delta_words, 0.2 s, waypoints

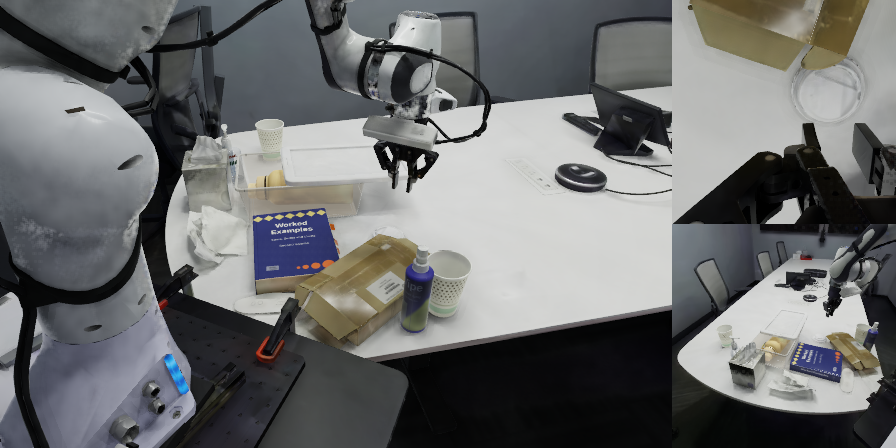R 143 500 876, 0 100 3, -90 -2 44, 29. Camera 674, 0 57 82, 100 0 0

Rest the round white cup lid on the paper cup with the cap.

R left 10 down 40 away 50 tipnear 2 ccw 7 tipright 1 open 1
